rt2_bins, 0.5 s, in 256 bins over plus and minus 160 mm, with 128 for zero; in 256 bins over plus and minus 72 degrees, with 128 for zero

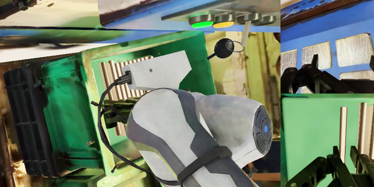R 503 -427 119, 14 9 -99, 51 -86 -1, 26. L 352 264 409, 49 -2 -87, 0 100 -3, 88. Camera 292 91 817, 28 -63 -73, 16 -71 68

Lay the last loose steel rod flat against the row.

0 144 110 136 122 127 117 179 128 128 128 128 128 128 0
